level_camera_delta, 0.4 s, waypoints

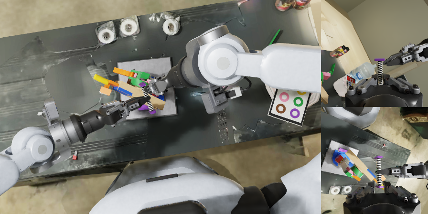R -26 984 207, -50 87 -1, -75 -43 -50, 20. L -36 1014 187, 90 13 42, 30 -88 -38, 12. Camera 1500, 0 99 16, 100 0 0

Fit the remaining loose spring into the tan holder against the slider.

R505489501500500500501 L500500500500500500488
